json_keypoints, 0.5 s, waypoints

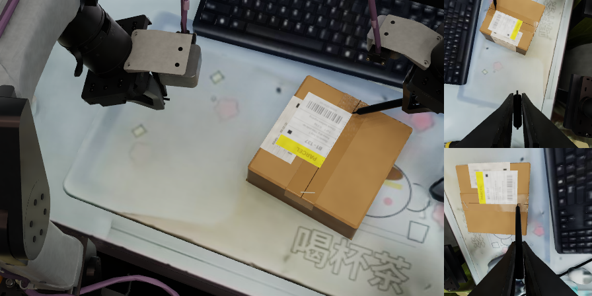R 362 -82 126, -6 24 -97, 98 -16 -10, 9. L 248 212 154, 8 -46 -88, -98 -20 2, 13. Camera -107 -2 881, 40 15 -91, 34 -94 0
{"right": {"points": [369.3, -110.8, 242.1, 347.6, -79.9, 127.3, 376.3, -84.6, 124.3]}, "left": {"points": [238.0, 267.6, 259.8, 231.6, 209.2, 154.0, 263.5, 215.7, 153.5]}}

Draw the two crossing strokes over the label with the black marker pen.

{"right": {"points": [355.9, -113.6, 269.2, 349.7, -77.4, 154.5, 369.6, -80.1, 154.4]}, "left": {"points": [238.4, 266.8, 260.2, 237.7, 210.4, 153.8, 257.3, 214.5, 153.4]}}
